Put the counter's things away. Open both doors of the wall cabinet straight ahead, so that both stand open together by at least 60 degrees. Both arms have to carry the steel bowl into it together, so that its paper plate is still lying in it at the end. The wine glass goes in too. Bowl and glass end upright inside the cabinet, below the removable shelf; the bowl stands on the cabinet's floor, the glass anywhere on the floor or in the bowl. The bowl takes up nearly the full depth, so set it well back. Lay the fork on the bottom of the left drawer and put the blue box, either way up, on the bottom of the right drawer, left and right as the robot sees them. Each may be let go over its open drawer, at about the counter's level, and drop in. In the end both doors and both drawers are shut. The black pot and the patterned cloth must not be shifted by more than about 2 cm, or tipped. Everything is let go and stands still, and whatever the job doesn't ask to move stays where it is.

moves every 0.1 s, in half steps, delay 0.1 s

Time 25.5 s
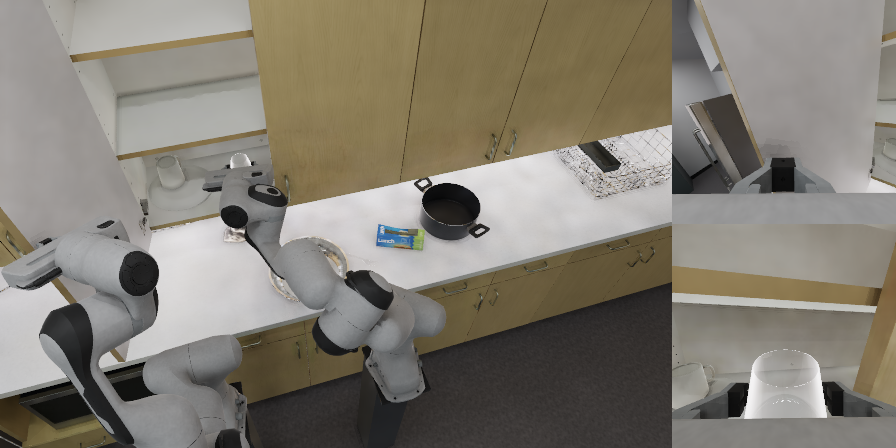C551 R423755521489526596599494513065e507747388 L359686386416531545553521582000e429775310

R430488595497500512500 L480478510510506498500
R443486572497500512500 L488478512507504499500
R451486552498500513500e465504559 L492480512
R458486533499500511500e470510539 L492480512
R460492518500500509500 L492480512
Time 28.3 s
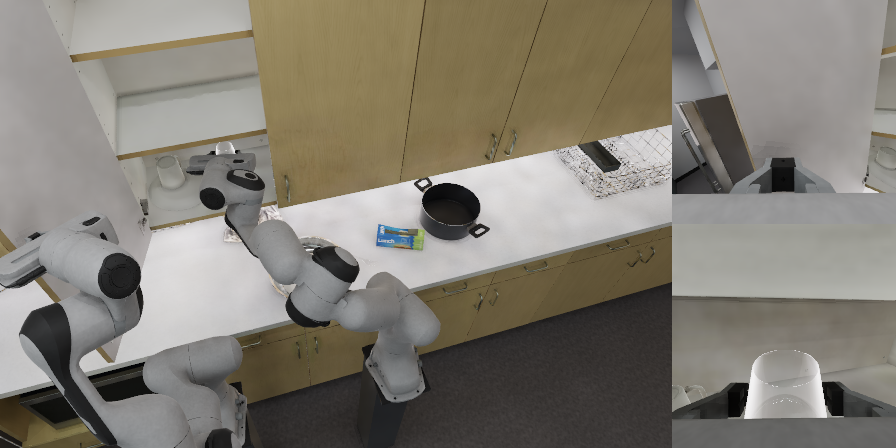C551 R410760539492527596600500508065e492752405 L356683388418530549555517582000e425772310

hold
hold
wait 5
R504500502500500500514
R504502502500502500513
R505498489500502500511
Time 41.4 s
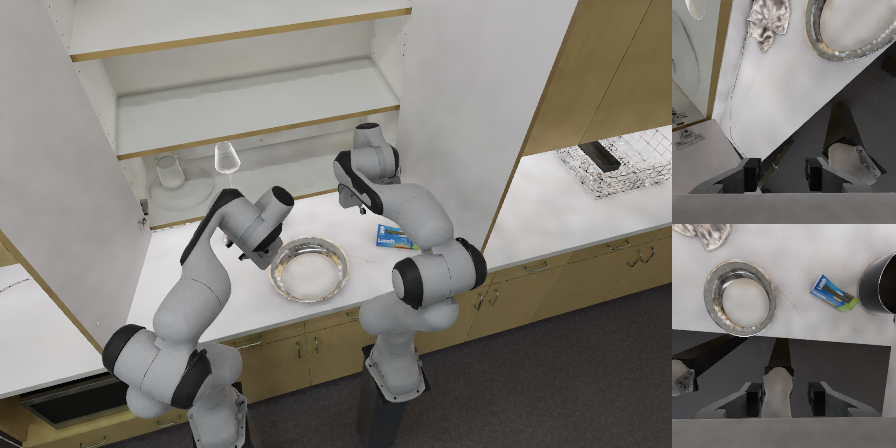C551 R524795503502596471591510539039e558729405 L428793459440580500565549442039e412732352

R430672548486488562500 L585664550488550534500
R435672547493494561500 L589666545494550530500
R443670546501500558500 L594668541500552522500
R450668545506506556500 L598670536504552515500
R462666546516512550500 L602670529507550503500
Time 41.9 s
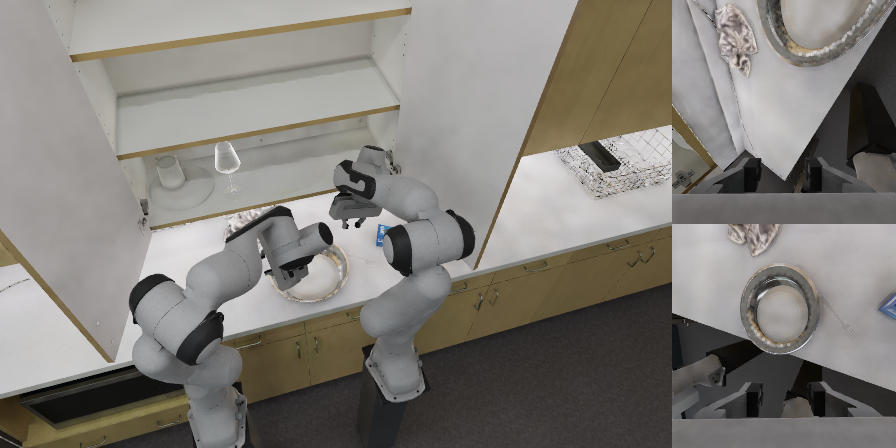C551 R511822509473589464580541543039e554727422 L443818466430570514537553424039e417728373

R473664547520518545500 L604672524511550496500
R491662547526524535500 L608672516511546486500
R504662546530530526500 L611674509510544478500
R522656546533534514500 L611670500508540470500
R536650544533534505500 L613666497506536465500
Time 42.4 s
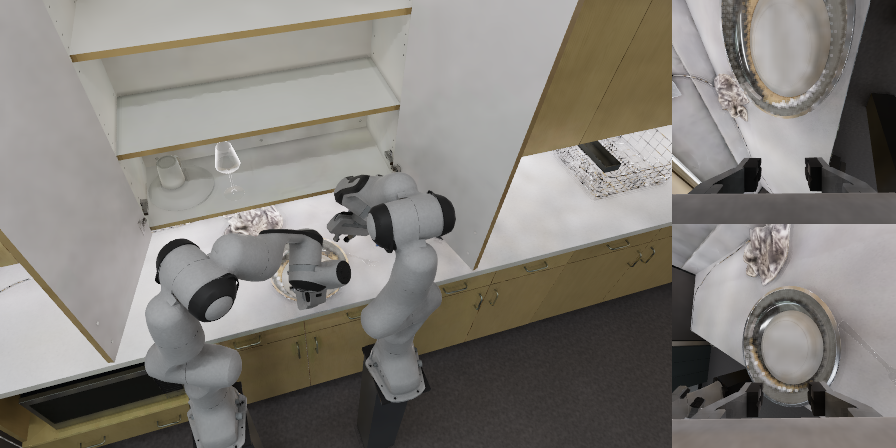C551 R503849517446581478571558540039e545728440 L463846471441571538515556418039e422730398

R544630537531532495500 L600644495502528463500
R549612532528528489500 L588624496499520464500
R545584522519522487500 L565592498498512472500
R539560516515516487500 L547568498499508479500
R532536516511512490500 L531542500500506487500
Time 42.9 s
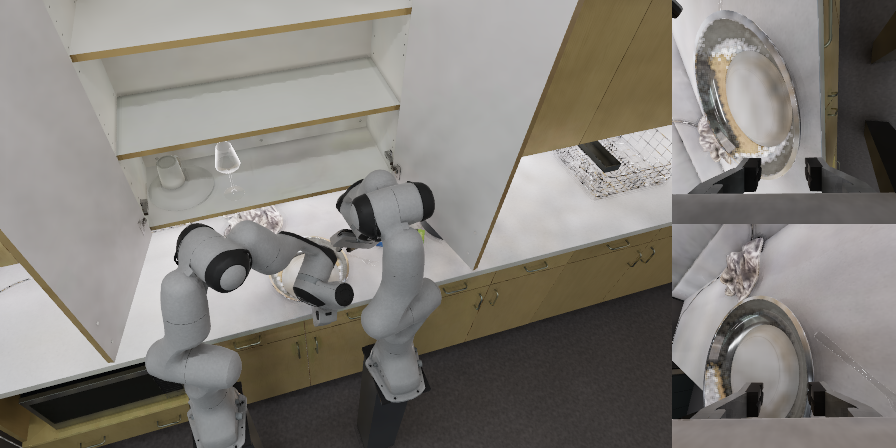C551 R506869521443582498576554536039e536733454 L478868470461580546512554417039e425738418

R529522514509508491500 L521524497503506490500
R528514511508506493500 L515514496503504493500
R529512509506506492500 L511510496503504493500
R527512509506506492500 L509508495503504495500
R528512507506506492500 L506510496503504495500
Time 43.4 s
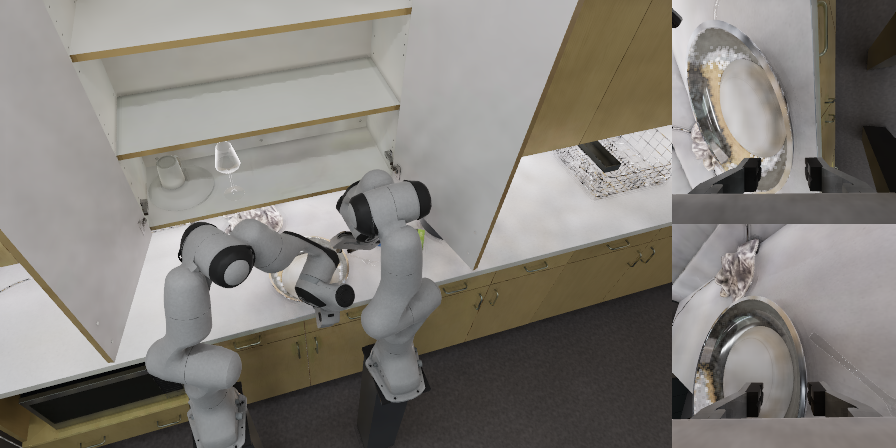C551 R507871522444583501577552536039e535734456 L480871470464581546513553416039e426740422

R524512505505506494500 L504510495
R518510500502504496500 L501508494
R512506497 L498506495
R508502497 L497502496
R505498498 L495500496
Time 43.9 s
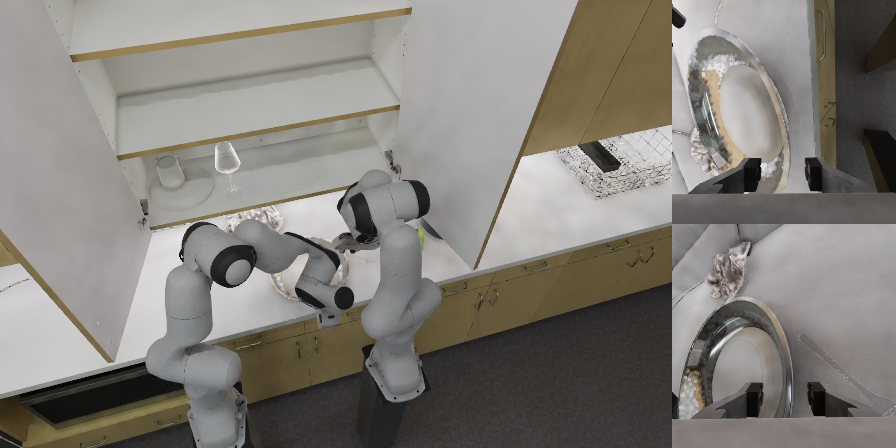C551 R510873523447585504580548535039e534734457 L481873470466581547513554417039e427741422

R503496499 L496498498
R501496498 L496498498
R499496497 L498496499
R497496496 L498496499
R497496496 L498496499
R497496496 L498496499
R499496497 L498496499
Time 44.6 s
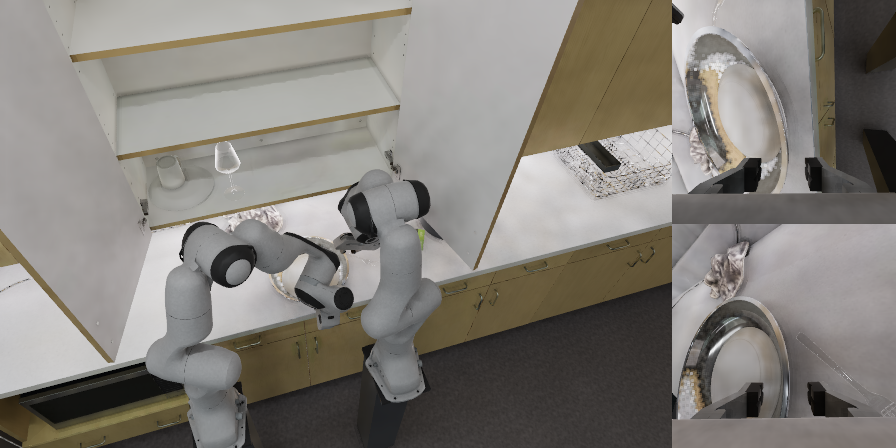C551 R510873523447585504580548535039e534734457 L481873469466582547513554417039e427741422

R498496499 L497496501
R498494499 L499496502
R498496499 L499496502
R498496499 L500496500
hold
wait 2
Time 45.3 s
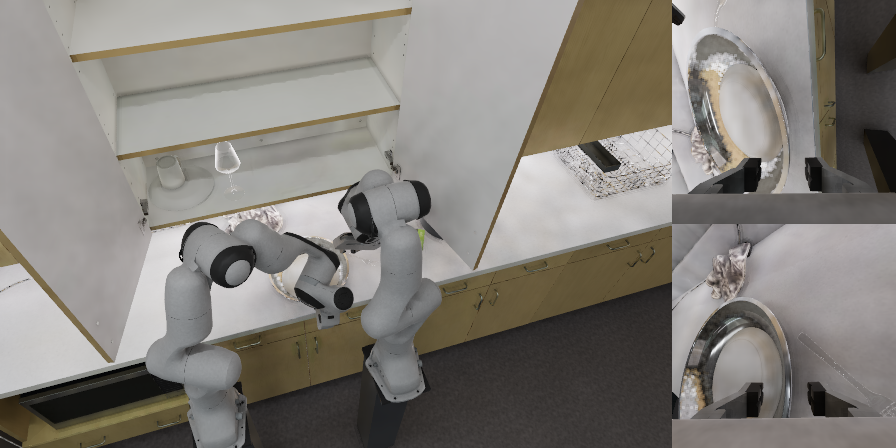C551 R510872523447584505580549535039e534734456 L481873470466581548513554417039e427740422

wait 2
R498508499 L499508502
R495514497 L498514504
R490522497 L494522508
R487530500 L491530514
R485538504 L491536518
R484544506 L491542518
R481546511 L493544519
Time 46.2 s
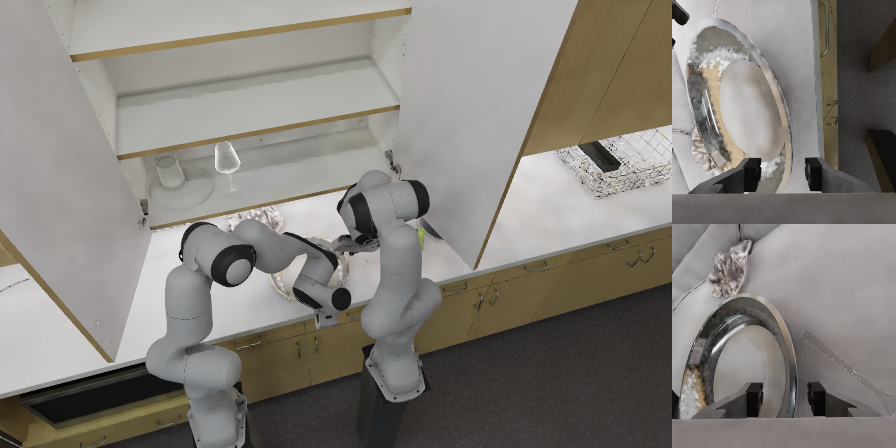C551 R508874521446584504579550535039e534735457 L479874471466581548512555417039e426741423

R481546517 L497546521
R482544520 L501542521
R484542519 L505540522
R489534519 L508532520
R492528516 L512526517
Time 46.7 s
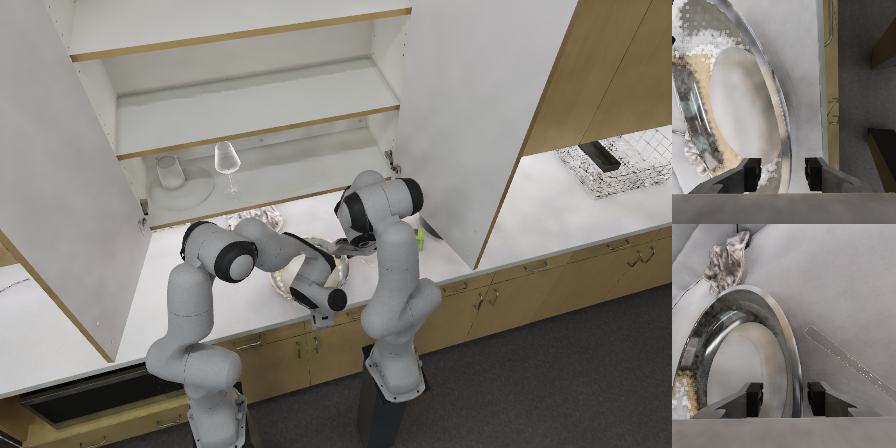C551 R505879521445584504579550535039e531737461 L476879473466581548512554417039e426743426

R495522515 L514520513
R497518516 L514516511
R497516516 L514516511
R498516514 L513516511
R498516513 L511514510
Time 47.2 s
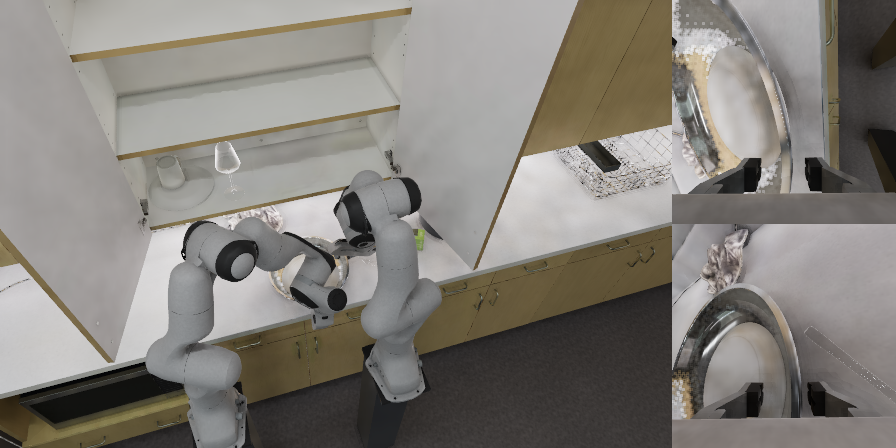C551 R505880522445584504579550535039e530738463 L476880473466581548512554417039e427744428

R498514508 L508512506
R500508504 L505508504
hold
hold
R498496499 L497494501
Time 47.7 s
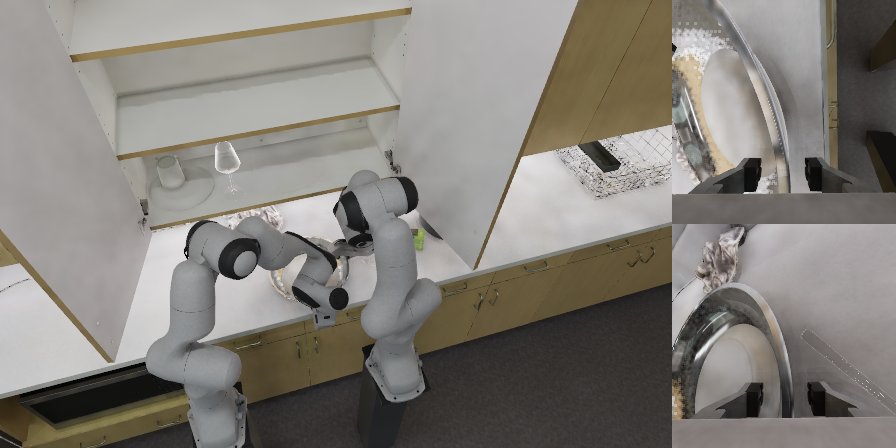C551 R505882523446584504580549535039e528740465 L478883474467582547513553416039e427746430

R499496497 L496494500
R499496497 L496494500
R501496498 L496494498
R501496498 L498494499
R503496499 L498494499
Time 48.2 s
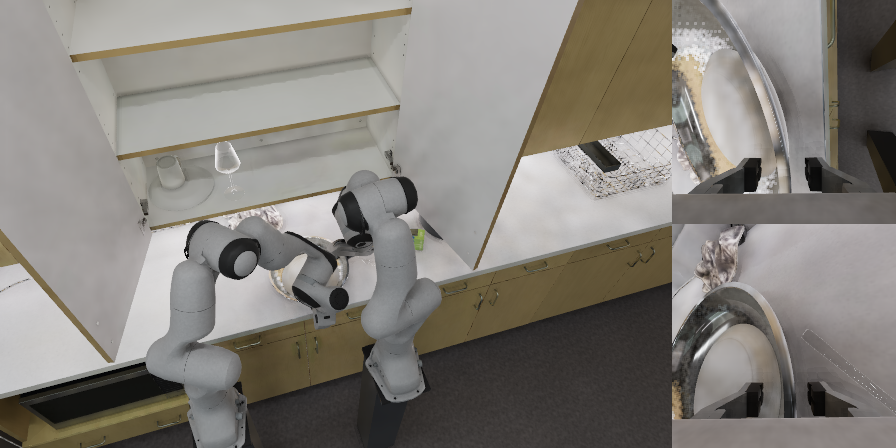C551 R504883523447584504580549536039e528740465 L478882475466582547513553416039e427746430

R503496499 L498494499
R503496499 L498494499
R501496498 L498496499
R501496498 L498496499
R501496498 L497498496
R502496496 L497498496
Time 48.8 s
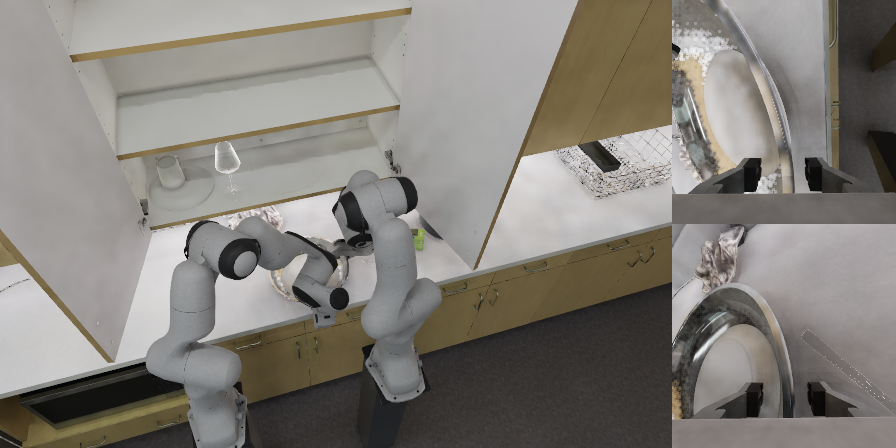C551 R504882523447584505580549535039e528740465 L478882475466581547513554417039e427746430

R500496496 L497500496
R500498496 L498500495
R500498496 L497500496
L497500496
hold
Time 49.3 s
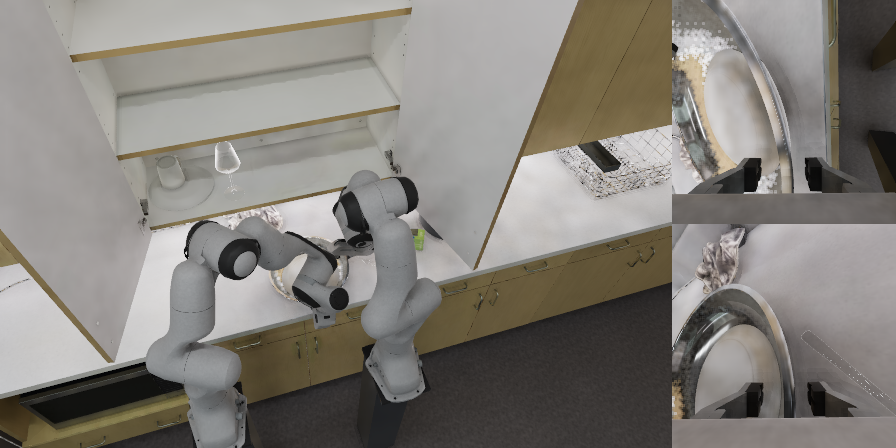C551 R505882523446584505580549535039e528739464 L478882475466581548513554417039e427746430

hold
hold
hold
R500502500500500500461 L500500500501500498461
R498502499500500500461 L501500498501500498461
R498502499500500500476 L501500498500500500476
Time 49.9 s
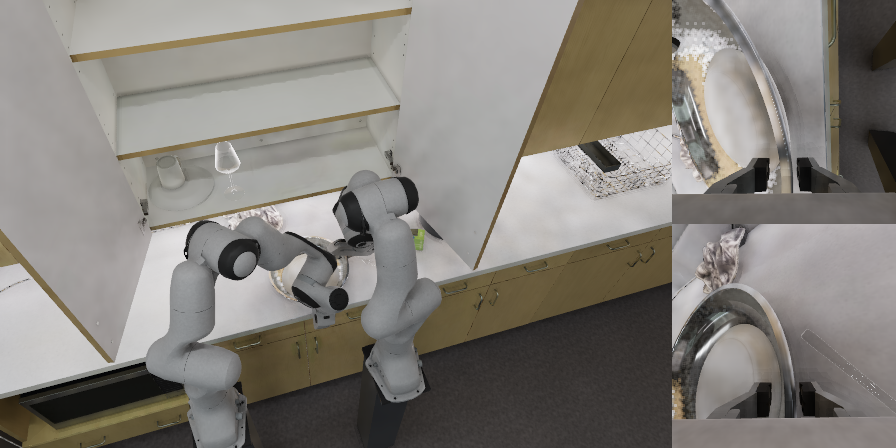C551 R505882523446584505580549535005e528739464 L477882474466581548513554417006e427746430

R498502499500500500495 L502500501500500500495
R502502501500500500495 L501500503501500498495
R502500501500502500495 L500500504501500498495
R502500501 L500500504
R502500501 L502500505
R502500501 L500500504
R502500501 L500500504
R501500503 L500500504
L501500503
L501498503
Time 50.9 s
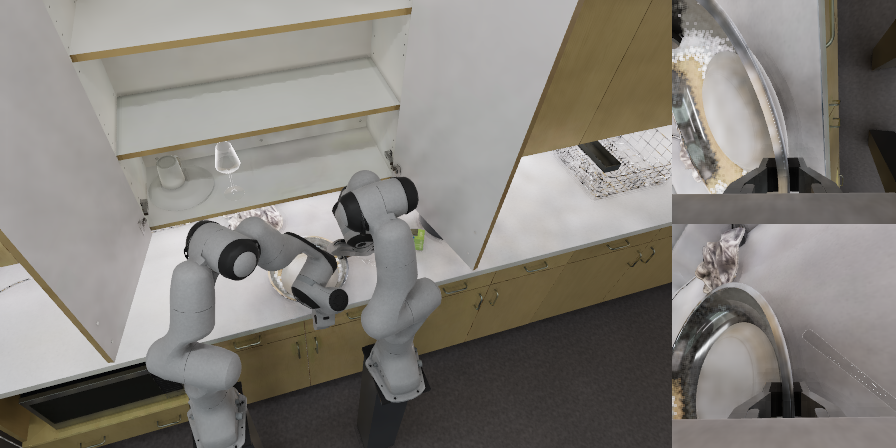C551 R504882523447584505580549535005e528739464 L477882474466581548512554417006e427746429

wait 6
R500488500500496500495 L505486498500498500494
R498474499 L509472495500494500494
R494438495500488500495 L516436485500488500494
R489404490500480500495 L525400476499482502494
R487372485500476500495 L529368467501478503494
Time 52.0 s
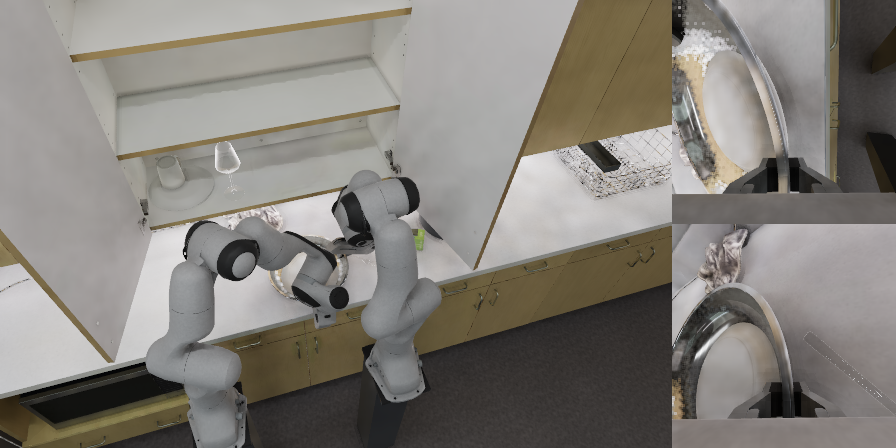C551 R504879524447585503579548537005e530738461 L478879474466582546517554417007e427744427

R484350479499474502495 L525348463502478505494
R483340470500476504495 L518340458501480507494
R483340461498478504495 L512342452500482509494
R489342455498480504495 L506346452498486508494
R493346450496482503495 L502350450497488507494
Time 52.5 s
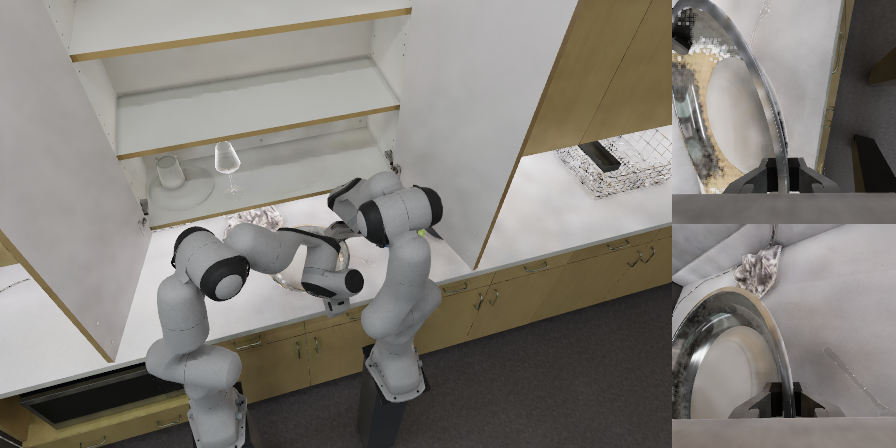C551 R501854523448585497574547549005e541729443 L485854470461582542530555422007e425734409

R499348446496486503495 L498352448497492507494
R506348445496490503495 L498352448495494506494
R513350444 L497352450494498508494
R519350442497500501495 L497352450494502508494
R524352441496506498495 L496354449492508507494
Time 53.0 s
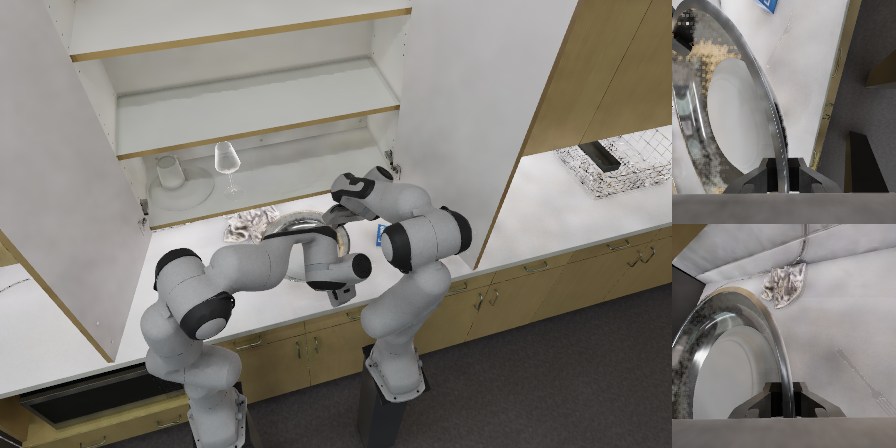C551 R500824517446584493569548554005e555727419 L487824463458581541534556424007e420728382

R530356441496508498495 L495356451493510505494
R536360448497514496495 L487358463491518505494
R541362457497520496495 L483362476491522505494
R542382478495526496495 L475380501491528505494
R540402495495528496495 L472400522489530504494
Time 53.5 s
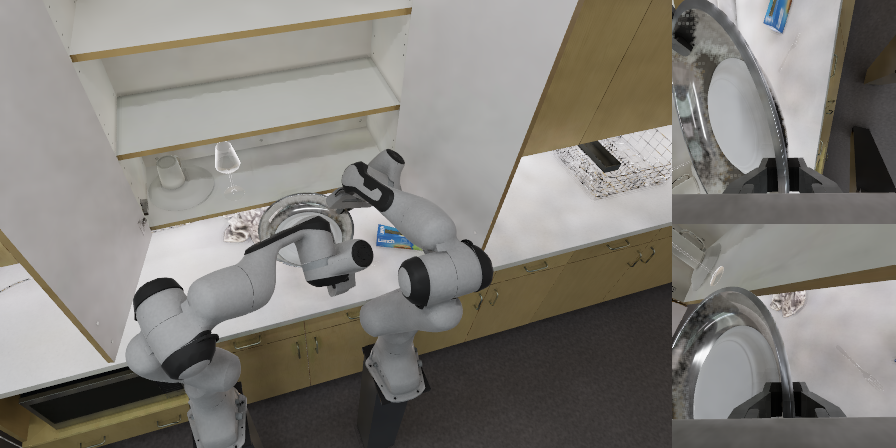C551 R505798512444583500574549546005e562731399 L486798459461579547525558422007e415728364

R537428520494532495495 L463426553489536504494
R534448541492534494495 L460446578488540503494
R529464559492536494495 L458464602490542502494
R524474569493536492496 L456476614492544503494
R516484577493538492496 L456488623494546504494
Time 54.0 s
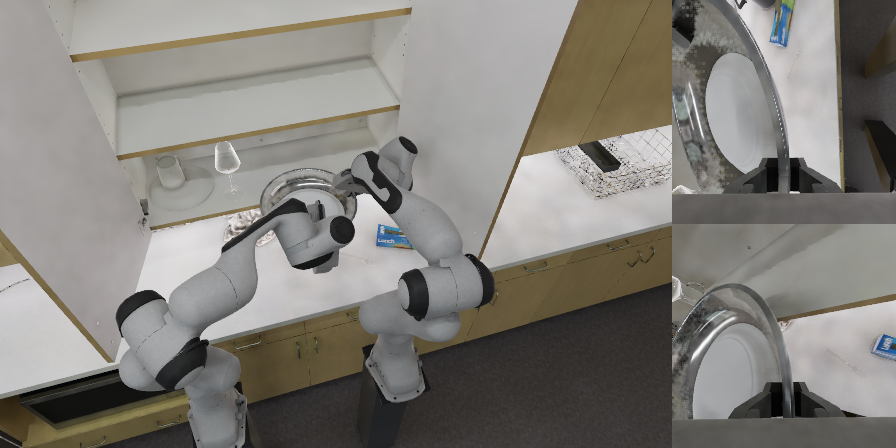C551 R511785518444582513582551528005e561733394 L479784473471580553507557418007e411729361

R510490580493538492496 L457494626494546504494
R509496582495536493496 L458502629493544505494
R507500583495536493496 L461506632494544504494
R507502583496536494496 L463510633494542504494
R506504585496536494496 L465510636493542505494
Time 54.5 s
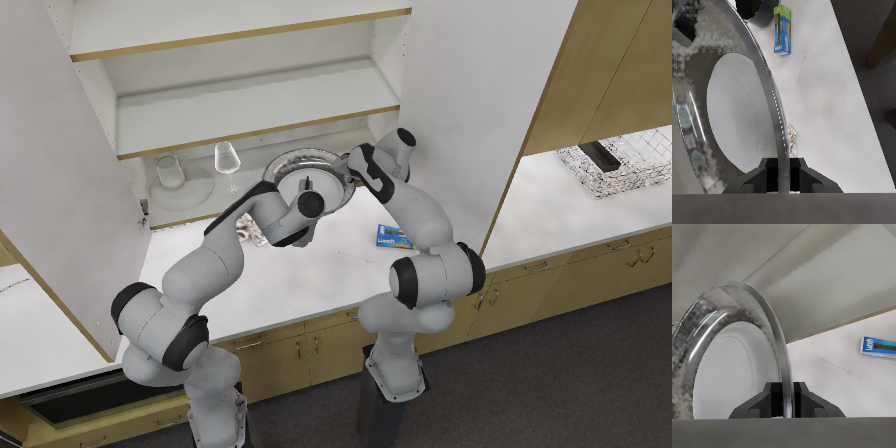C551 R512783531450583524586551506004e556730401 L469782495486580558486557419007e409727369

R506506585496536494496 L468514640495540506494
R507508588498536495496 L471516644495540506494
R504512588498536495496 L473522644494538504494
R503516590498534495496 L474528645494538504494
R500520591498534495496 L476534646493536501494
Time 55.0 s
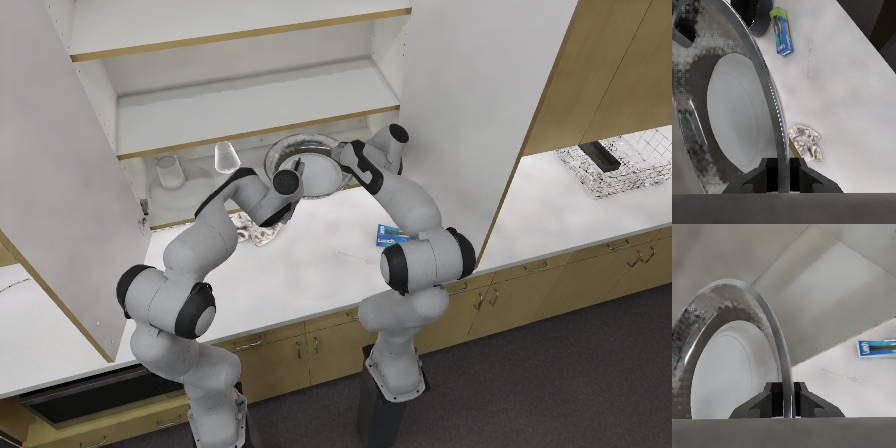C551 R511784542455583533585551488004e552728409 L462782515496579561468557424007e410726382

R500524593498532495496 L477538649493536501494
R498528592499530493496 L479542645493534501494
R498530592501528494496 L481544642495532502494
R499530581501522494496 L487546620495526502494
R499530571501516494496 L492546600496522500494
